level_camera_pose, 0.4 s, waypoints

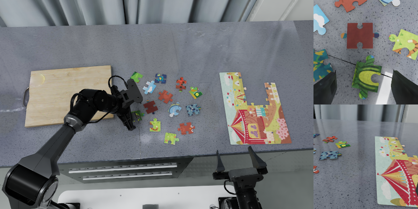R 283 783 182, -9 14 99, 99 -8 10, 104. L -61 795 338, 44 87 23, 43 2 -90, 61. Camera 859, 3 91 41, 100 -3 0
R571696296491514599599492510104 L485699335544587523543502410061

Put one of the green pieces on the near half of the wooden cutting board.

L489710333546587519541498409061
